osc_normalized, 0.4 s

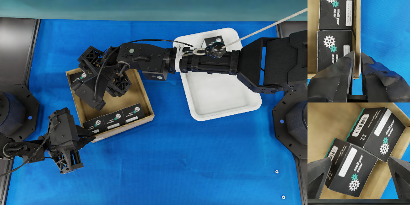R 115 181 70, 7 54 -84, 51 70 50, 69. L -61 175 78, 24 -61 -76, -94 -35 -1, 6. Camera -137 -4 687, 28 1 -96, 3 -100 -1

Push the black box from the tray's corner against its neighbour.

[0.091, 0.055, 0.012, 0.169, 0.073, 0.064, -1.00, 0.000, 0.000, 0.000, 0.000, 0.000, 0.000, 0.95]
